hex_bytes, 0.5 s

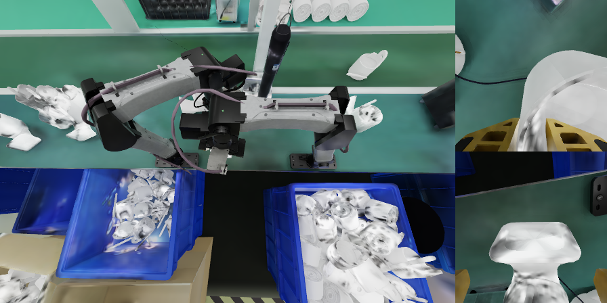R -34 515 159, -7 100 -1, -98 -6 17, 93. L -46 520 303, 5 100 8, 65 3 -76, 18. Camera 692, -3 96 28, 100 3 0

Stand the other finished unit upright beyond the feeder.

81181986D7EC8067E0002800800800800800800FFF
